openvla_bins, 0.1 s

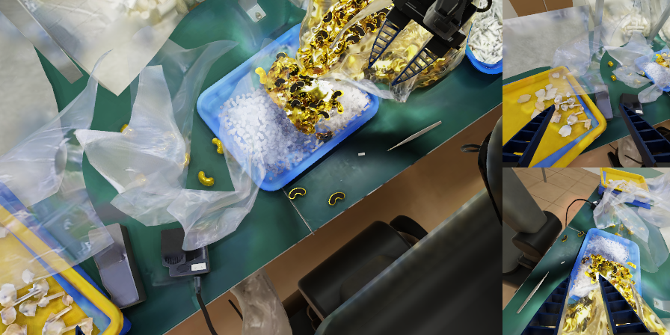R 216 -158 793, -53 69 49, -82 -57 -8, 43. L -267 230 620, -22 -66 72, 96 -28 4, 102. Camera 895, 0 -20 -98

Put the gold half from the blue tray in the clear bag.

121 136 133 131 133 119 105 128 128 128 128 128 128 255
